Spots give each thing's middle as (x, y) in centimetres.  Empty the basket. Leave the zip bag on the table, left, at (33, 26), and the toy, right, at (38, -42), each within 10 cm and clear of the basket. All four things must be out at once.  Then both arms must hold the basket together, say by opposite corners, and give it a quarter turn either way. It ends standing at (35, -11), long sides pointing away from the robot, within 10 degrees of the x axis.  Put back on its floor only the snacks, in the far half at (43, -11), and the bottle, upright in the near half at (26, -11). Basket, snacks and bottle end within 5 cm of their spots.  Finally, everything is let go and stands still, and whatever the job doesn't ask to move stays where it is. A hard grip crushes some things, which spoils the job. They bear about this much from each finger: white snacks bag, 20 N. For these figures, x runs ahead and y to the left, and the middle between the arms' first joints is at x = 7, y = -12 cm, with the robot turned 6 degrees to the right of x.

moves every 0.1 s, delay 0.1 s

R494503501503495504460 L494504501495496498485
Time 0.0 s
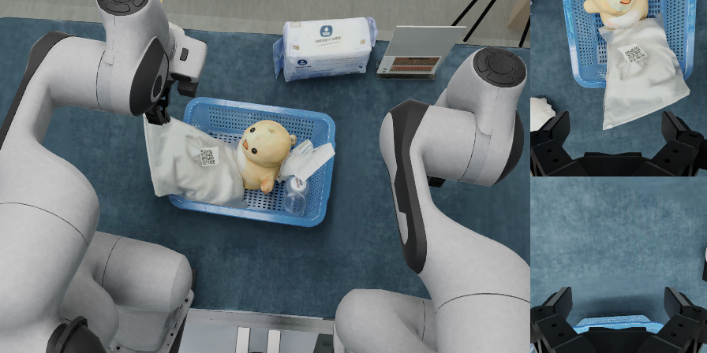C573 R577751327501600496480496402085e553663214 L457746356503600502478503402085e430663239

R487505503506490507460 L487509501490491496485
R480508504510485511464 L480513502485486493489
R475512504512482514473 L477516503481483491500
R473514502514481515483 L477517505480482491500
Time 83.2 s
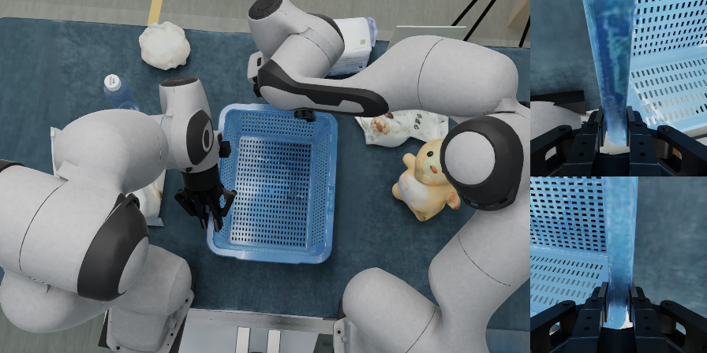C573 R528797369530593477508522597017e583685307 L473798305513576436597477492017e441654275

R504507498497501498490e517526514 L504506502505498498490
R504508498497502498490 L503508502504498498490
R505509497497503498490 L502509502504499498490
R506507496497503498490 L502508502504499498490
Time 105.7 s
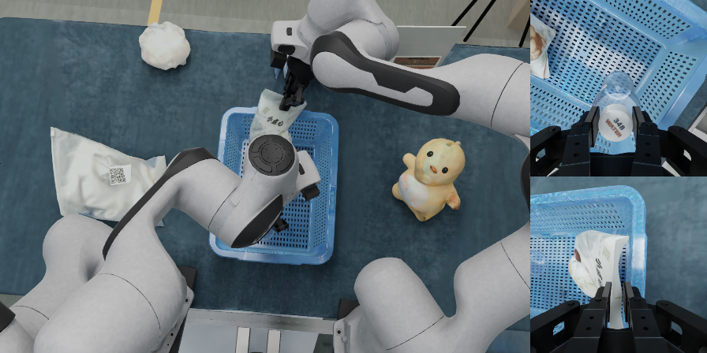C573 R512784370469591472503530595011e610698301 L502780310499600499541500409031e428667232

R496517508504499500500 L504505505
R496514507504499500500 L504503504e507500499
R497511507505499500500 L504501504e506501497
R497509507505499500500 L504499505
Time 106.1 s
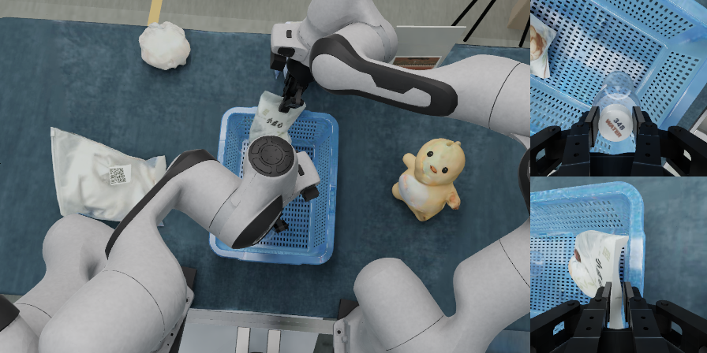C573 R512787370469591472503530595011e610699302 L502782310499600499541499409031e429666233

R498508506505499500500 L504498505
R498508506504498500500 L504498504
R498508505504498500500 L504498504
R498507504503499500500 L504498504
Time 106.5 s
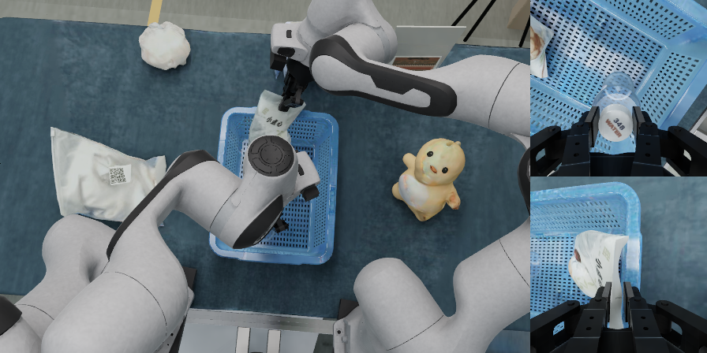C573 R512787371469591473503529596011e610699302 L502782310499600499541499409031e430666233

R498505502 L503498504
R499502500 L502499503
hold
hold
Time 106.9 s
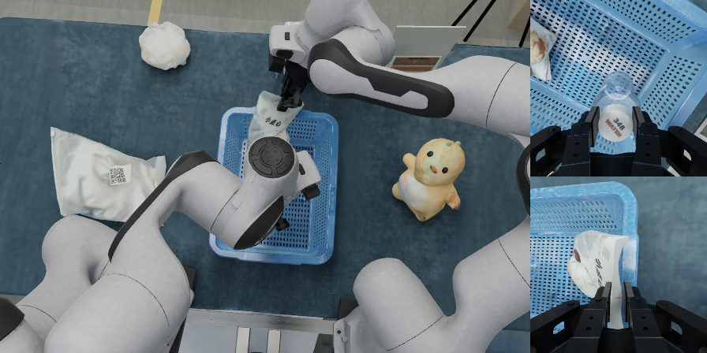C573 R511789372469592475502527596011e609699303 L503782311500600501541501409031e430666232

hold
hold
R501500500500500499529 L501499499499500500539
R501500500500500499529 L501499499499500500539
R501500500500500499525 L501499499499500500539
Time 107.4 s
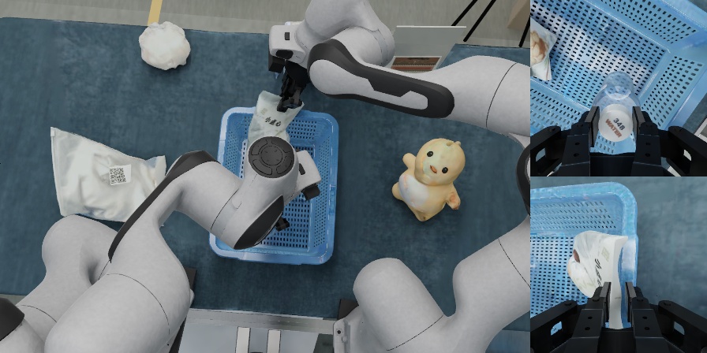C573 R511789372469592475502527596019e609699303 L503782311500600501541501409035e430666232

R501500500500500499516 L500500499499500500530
R501500500500500499507 L498501498499499500522
L497502498499499500514
L497502498499500500505
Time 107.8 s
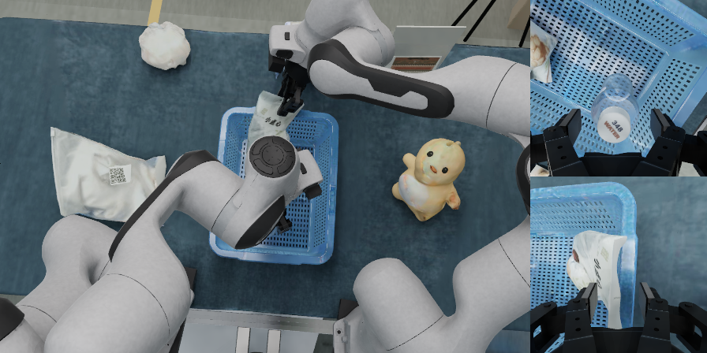C573 R511789372469592475502527596040e609699303 L504781311500600501541501409067e430666232

L497502498
L497502498
L497502498
L498502498
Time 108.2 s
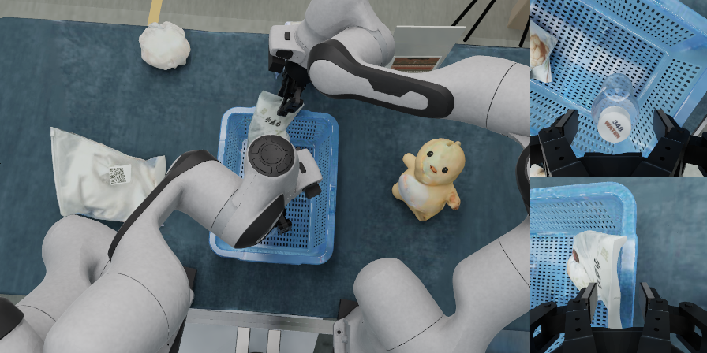C573 R511789372469592475502527596040e609699303 L504781311501600501541501409070e430666232

L499501498
hold
hold
R504489502 L500490499
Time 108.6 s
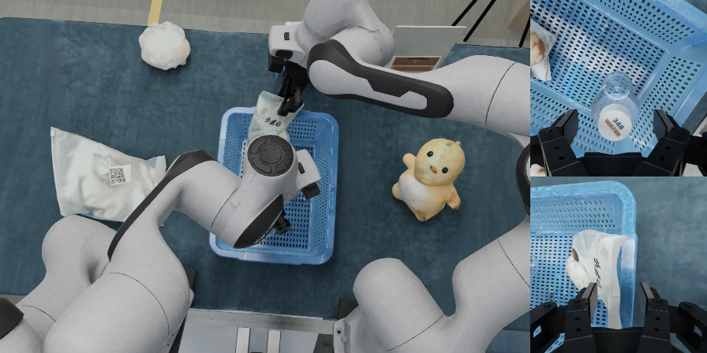C573 R511789372470592476502526596040e609699302 L503782311500600500541500409070e430667232

R507479505 L500480499
R515459509 L498462502
R522442512 L495446505
R534444506 L483449512503500501500
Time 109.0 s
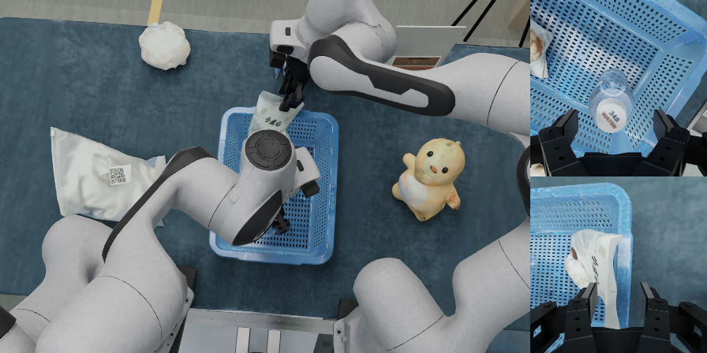C573 R512784374470593477503525597040e609697301 L503777310501600497541497409070e428668230

R542454499 L472458519504500502500
R547467492498499501500 L463469523504500502500
R535480489497499502500 L468481520504500503500
R535483486497498503500e521502477 L466486521503499503500e506516480
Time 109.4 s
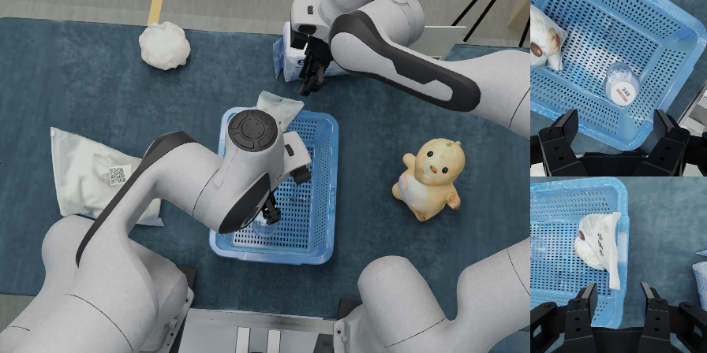C573 R524772376471593478504524597040e612693295 L498765313502600497541496409070e423674224

R536484483497498503500 L462488522503499503500e508516480
R540481481497498503500 L455488525503499503500
R531483483498499504500 L463490521504499503500
R533482483498499504500 L461489521504499503500
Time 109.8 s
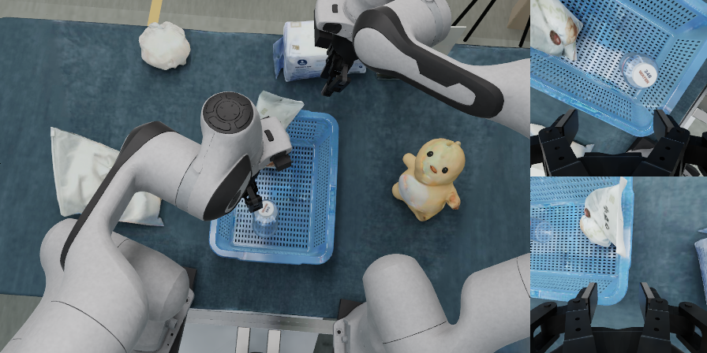C573 R535769374473593477504525597040e616692289 L489762318503600497541496409070e424677220

R535482482498498504500 L459488521504500504500
R538481481498498504500 L454487524503499504500
R534481483498498504500 L453487524503499503500
R527483484498499505500 L456488522502499503500
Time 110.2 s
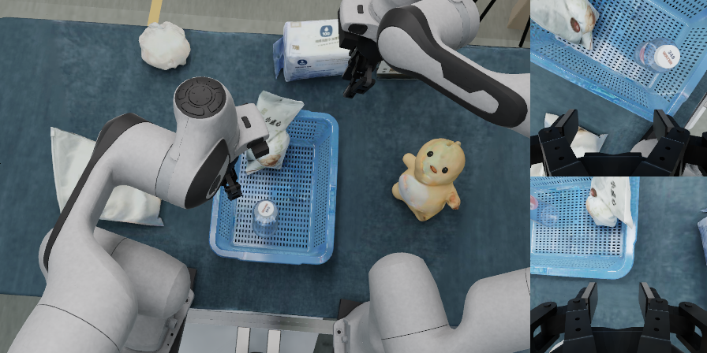C573 R546766372473594477504525597040e620691282 L480759323503600498540497409070e425678218

R519485486498499505500 L461489519502499503500
R513487487498498505500 L467490516502499504500
R509489488498498505500 L472491514503499504500e516503495
R505490489498498505500 L476491512503499504500e515503495
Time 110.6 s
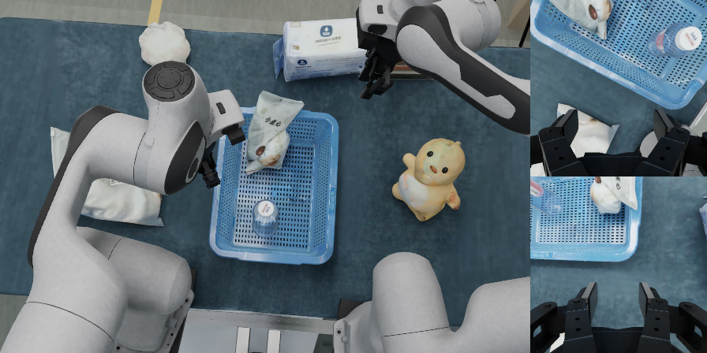C573 R553764370473594477504525597040e621691277 L471757328504600498540497409070e428679217

R502490490498499505500 L478490511502499505500
R500490491499499505500 L479490510502499505500
R500490491499499505500 L480490510502499504500
R500491491499499505500 L480490510502499504500
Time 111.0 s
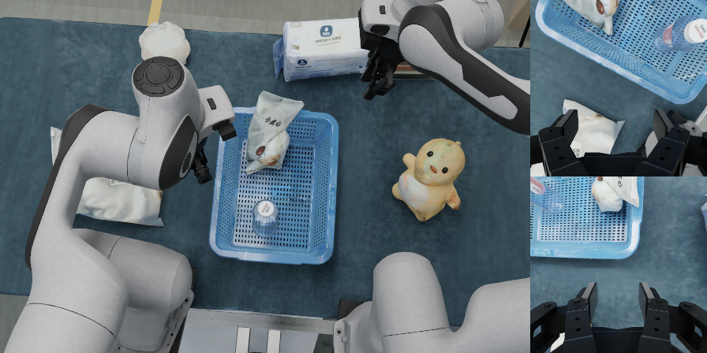C573 R553764370473594477504525597040e622691277 L468757330504600499540497408070e430679216

R501491492499499505500 L480490510502499504500
R501493493499499505500 L482491509502498504500
R500495495499499504500 L485492507501498505500
R499498497 L487492506501499505500
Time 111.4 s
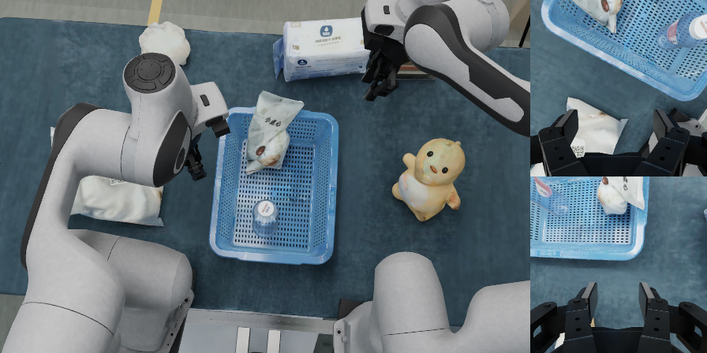C573 R554762368471593476503526597040e623691275 L466756331504600499540497408070e431679216

L488492506501499505500
L488493506502499505500
L488493506502499505500
L491494505501499504500
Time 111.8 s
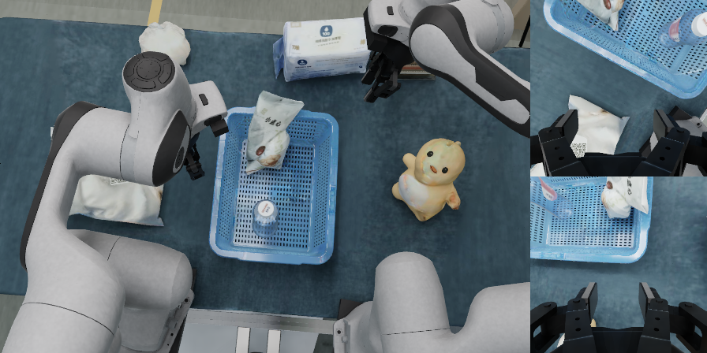C573 R553761367468592475502527596040e624693275 L464755331502600499540498408070e431679216

L494496503
R501500502 L497498502
R501501502
R501501502
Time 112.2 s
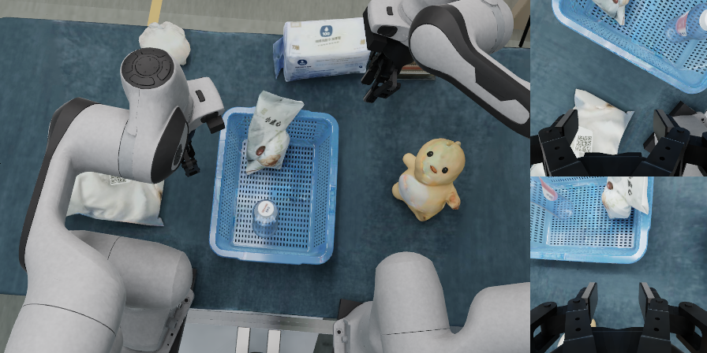C573 R553761367468592475501527596040e624693275 L462754333500600500541500409070e432679216

R501501502 L501502500
R501501502 L501501500
R501501502
R502501502
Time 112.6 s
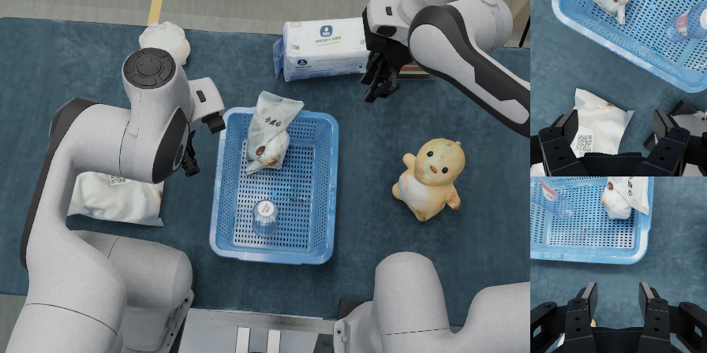C573 R553761367469592475501527596040e624693275 L462754332499600500541500409070e433679216

R502500502
R502501502
R502500502
R502500502
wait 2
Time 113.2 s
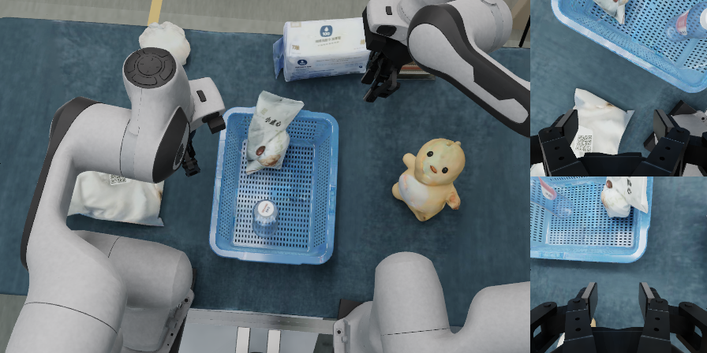C573 R553761367469592475502526596040e624693275 L462754333499600500541500409070e433679217

hold
hold
hold
hold
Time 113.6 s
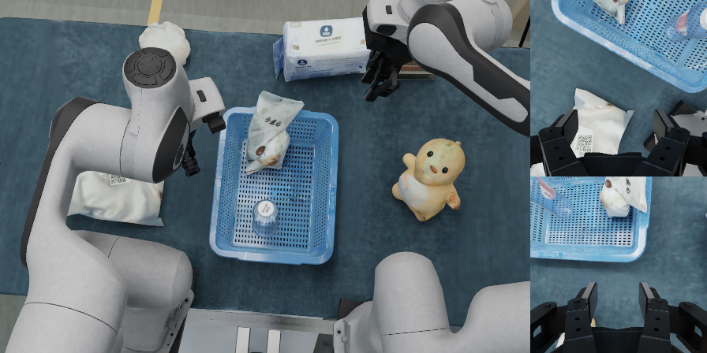C573 R554761368470592475502526596040e624692275 L462754333499600500541500409070e433679217

hold
hold
hold
hold
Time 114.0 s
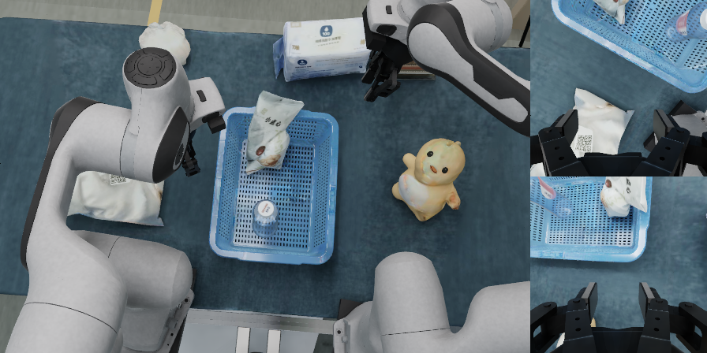C573 R554761368470592475502527596040e624692275 L462754333499600500541500409070e433679217

hold
hold
hold
hold
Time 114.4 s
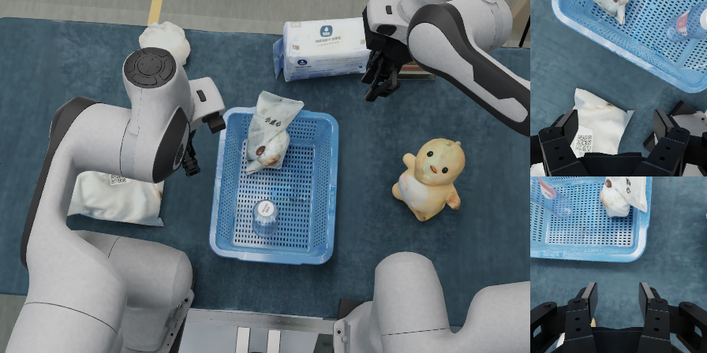C573 R554761368470592475502527596040e624692275 L462754333499600500541500409070e433679217

done
